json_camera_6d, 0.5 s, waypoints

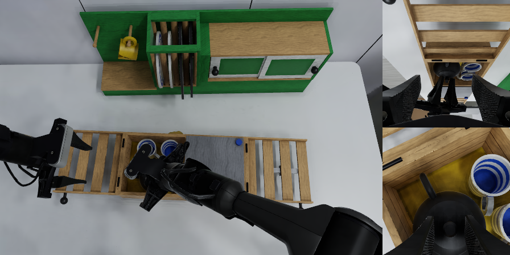R -92 112 726, -44 7 90, 50 -81 30, 28. L -241 83 662, 59 31 75, 5 -94 35, 70. Camera 799, 0 -35 -94
{"right": {"position": [-0.092, 0.112, 0.726], "rotation": [-0.747, -0.581, -0.322, 0.500, -0.811, 0.304], "gripper": 0.028}, "left": {"position": [-0.241, 0.083, 0.662], "rotation": [-0.809, 0.168, 0.564, 0.049, -0.936, 0.349], "gripper": 0.070}}

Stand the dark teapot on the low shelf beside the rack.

{"right": {"position": [-0.050, 0.113, 0.690], "rotation": [-0.663, -0.608, -0.437, 0.530, -0.793, 0.299], "gripper": 0.028}, "left": {"position": [-0.172, 0.097, 0.695], "rotation": [-0.803, 0.178, 0.569, 0.037, -0.938, 0.345], "gripper": 0.026}}
